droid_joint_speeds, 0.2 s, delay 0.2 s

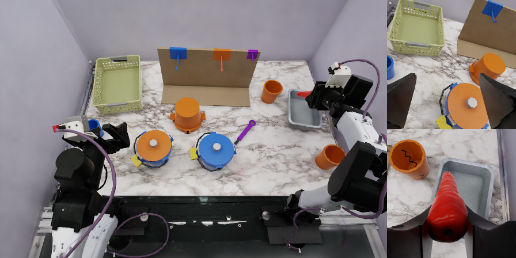R joints -25 85 56 -3 -23 -12, 405 -427 175, 87 2 -49, 1 -100 -2, 36. L joints -7 15 33 -22 -8 -17, 218 293 277, 100 2 -8, 4 -96 28, 89. Camera -109 44 852, 49 -1 -87, -1 -100 0

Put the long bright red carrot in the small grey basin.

[0.01, 0.30, -0.62, 1.30, 0.16, 0.04, 1.00, 0.00, 0.00, 0.00, 0.00, 0.00, 0.00, 0.00]
